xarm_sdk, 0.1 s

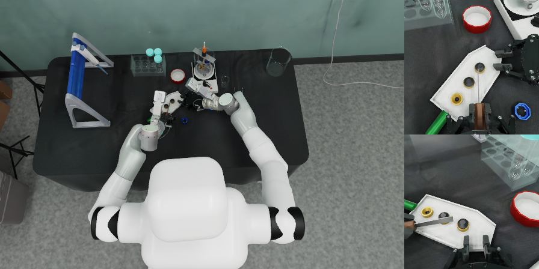R 568 75 24, 34 80 -49, 92 -39 0, 21. L 480 142 45, 68 -13 -72, -18 -98 0, 16. Camera -42 -16 1229, 34 0 -94, 0 -100 0
right.set_servo_cartesian([568.0, 74.6, 24.3, 179.6, -60.8, 67.2])
right.set_gripper_position(255)
left.set_servo_cartesian([479.6, 141.6, 45.0, 179.9, -43.7, -10.4])
left.set_gripper_position(188)

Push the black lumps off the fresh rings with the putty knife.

right.set_servo_cartesian([566.7, 73.9, 10.4, 180.2, -60.1, 66.7])
right.set_gripper_position(244)
left.set_servo_cartesian([479.5, 141.5, 45.0, 180.0, -43.7, -10.4])
left.set_gripper_position(0)
